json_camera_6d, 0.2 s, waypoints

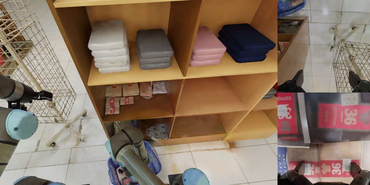R -111 729 1371, 1 63 78, -92 32 -25, 88. L -467 36 704, -5 24 97, -99 10 -7, 88. Camera 951, -3 -66 -75
{"right": {"position": [-0.111, 0.729, 1.371], "rotation": [0.403, 0.709, -0.579, -0.915, 0.320, -0.245], "gripper": 0.088}, "left": {"position": [-0.467, 0.036, 0.704], "rotation": [0.117, 0.965, -0.236, -0.992, 0.103, -0.073], "gripper": 0.088}}

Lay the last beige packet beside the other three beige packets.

{"right": {"position": [-0.120, 0.723, 1.363], "rotation": [0.426, 0.702, -0.571, -0.905, 0.337, -0.262], "gripper": 0.087}, "left": {"position": [-0.467, 0.036, 0.704], "rotation": [0.117, 0.965, -0.236, -0.992, 0.103, -0.073], "gripper": 0.088}}
